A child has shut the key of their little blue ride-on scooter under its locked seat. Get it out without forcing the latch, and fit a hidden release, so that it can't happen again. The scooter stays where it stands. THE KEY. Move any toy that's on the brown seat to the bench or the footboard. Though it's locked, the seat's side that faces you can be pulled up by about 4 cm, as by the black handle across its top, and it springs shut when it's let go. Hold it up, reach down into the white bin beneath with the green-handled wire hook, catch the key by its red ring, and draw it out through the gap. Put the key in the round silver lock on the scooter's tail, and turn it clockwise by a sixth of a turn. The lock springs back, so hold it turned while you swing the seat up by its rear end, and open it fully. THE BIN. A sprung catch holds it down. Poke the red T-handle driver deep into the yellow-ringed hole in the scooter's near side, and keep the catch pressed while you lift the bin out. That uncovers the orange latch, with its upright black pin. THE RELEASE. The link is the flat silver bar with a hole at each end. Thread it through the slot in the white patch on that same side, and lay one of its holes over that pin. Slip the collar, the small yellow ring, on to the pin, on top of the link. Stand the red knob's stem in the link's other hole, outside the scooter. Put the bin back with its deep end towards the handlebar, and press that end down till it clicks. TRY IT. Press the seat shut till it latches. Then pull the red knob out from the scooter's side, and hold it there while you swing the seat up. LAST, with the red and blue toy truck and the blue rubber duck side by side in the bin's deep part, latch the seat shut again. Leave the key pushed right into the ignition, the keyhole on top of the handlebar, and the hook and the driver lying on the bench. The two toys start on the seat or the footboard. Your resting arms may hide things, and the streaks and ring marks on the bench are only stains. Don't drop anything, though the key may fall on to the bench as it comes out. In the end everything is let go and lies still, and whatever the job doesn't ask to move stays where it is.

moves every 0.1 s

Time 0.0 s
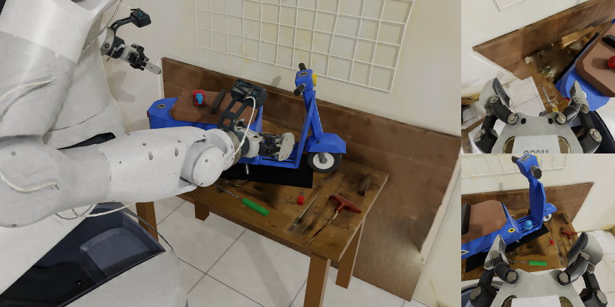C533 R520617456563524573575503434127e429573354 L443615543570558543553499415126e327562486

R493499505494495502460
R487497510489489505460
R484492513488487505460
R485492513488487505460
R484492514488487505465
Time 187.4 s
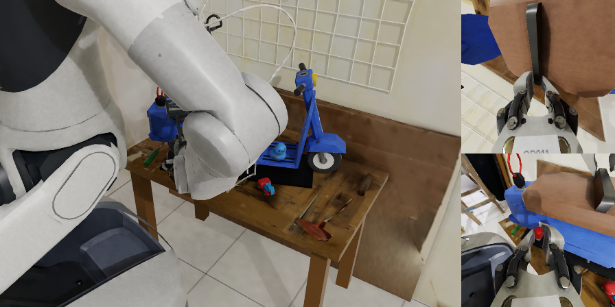C533 R467637486480523595598499521016e497567373 L491624513540591492411541520015e419505540

R501498502501501500491 L501499500500500500486
R501498501501500500491 L501500500
R500497497 L501500500
R500496493 L501499500
R499496491 L501499500
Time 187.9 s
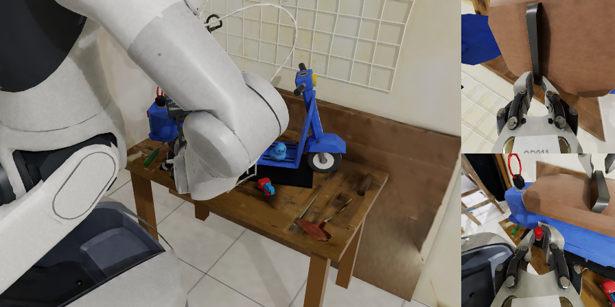C533 R467637486481523595598499520016e497566372 L491624513540591491411541520015e419505540

R498497490 L501500500
R498498494 L500500500
R498500497 L501499500
R499500498 L501499500
R499499499
R499500499 L503492499501499505490
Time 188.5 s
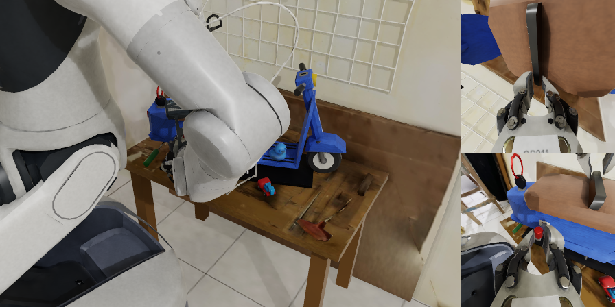C533 R467636484481522596598499520016e498565370 L491624513540591491411541520015e419505540

L506485498502499511490
L511480498503501513490
L513479498503501512490
L511486498502500506490
L512487498501500505490
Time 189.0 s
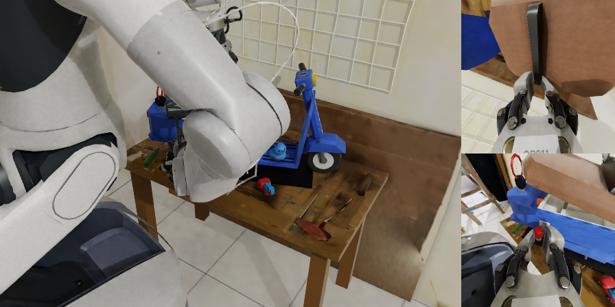C533 R467636483481522596598499520016e498565370 L493618512519598496404519521014e426501532

L513486498501500507490
L515485497502500506490
L512488498
L512489498500500501490
L513489497500500502490
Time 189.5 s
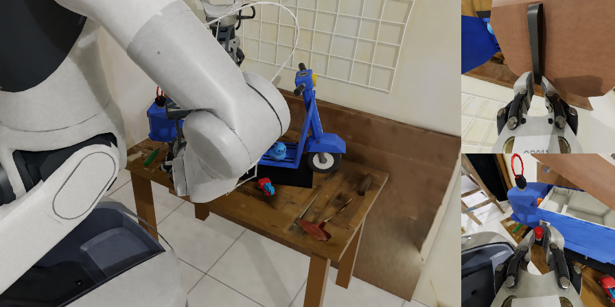C533 R467636483480522595598499520016e498565370 L495614512508600498403508521014e431501526

L514489497501500502490e512493482
L514490497501500502490e512493480
L514490498501501502490
L514491498500500501490
L512493498
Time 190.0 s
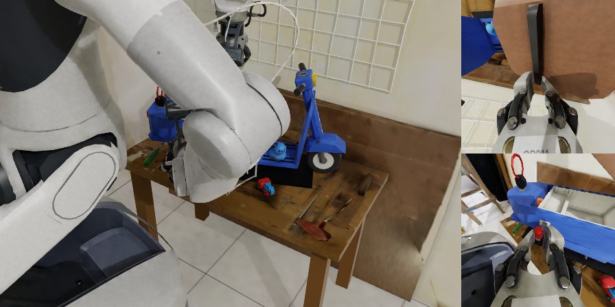C533 R467636483480522595598499520016e498565370 L497612512500600500402500521014e435500520

L510496498e503496494
L509496498500500497490e502495495
L509496499500501497490
L509496498500501497490
L509496498500500497490
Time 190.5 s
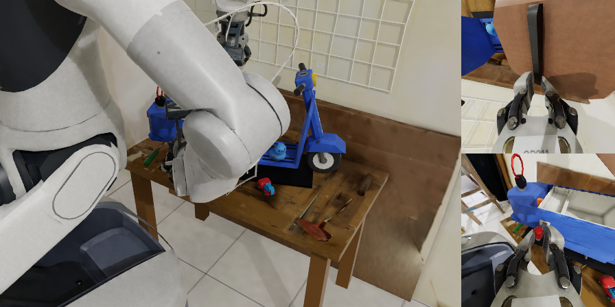C533 R467636483480522595598499520016e498565370 L497612512499600499402499521014e436499519

L509496498500500497490
L509497498500500497490
L509497498500500497490
L509496498500500497490
L509496498500500497490
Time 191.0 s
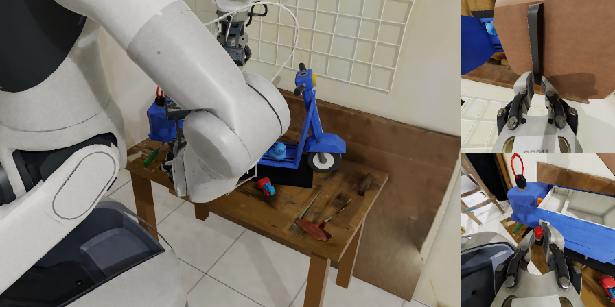C533 R467636483480522595598499520016e498565370 L497612512499600500402499521014e436499518

L509497498500501497490
L509497498500501497490
L509496498500500497514
L509496498500500497507
L508497499500500497500
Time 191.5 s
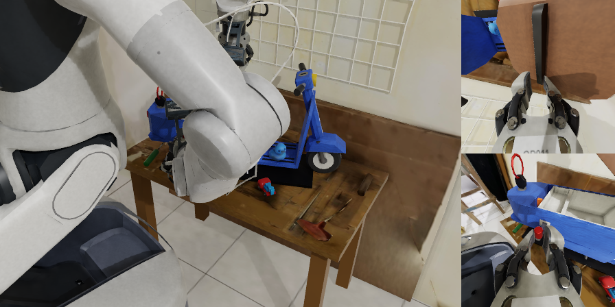C533 R467636483480522595598499520016e498565370 L498612511501600500402501521023e436499518

L504497499
L504497499
L504497499
L503485499
L501473500499500498500
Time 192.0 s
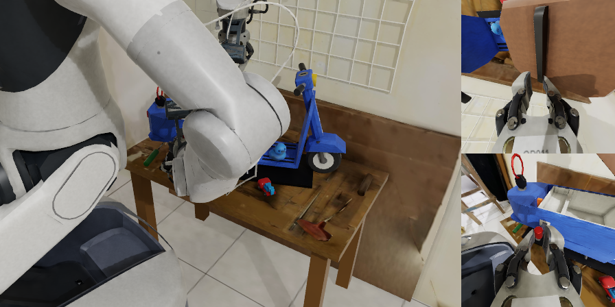C533 R467636483480522595598499520016e498565370 L499608511502600500402502521021e434497520

L488472505498500491500
L475478507497500485500
L474486503497501491500e473469523
L474487502497501490500e471476521
L471485506497500485500
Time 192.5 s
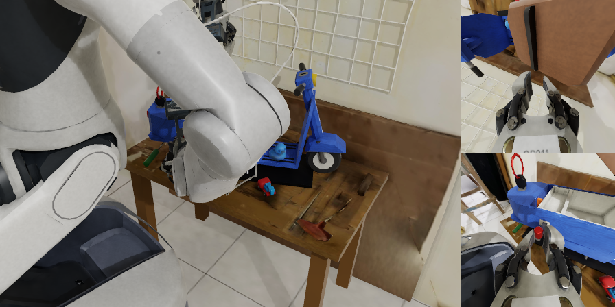C533 R467636483480522595598499520016e498565370 L490599514526597495406526521021e421482532

L472489506497499491500
L473489503497500491500
L473485506497500485500
L474490505497500490500
L472492504497500489500
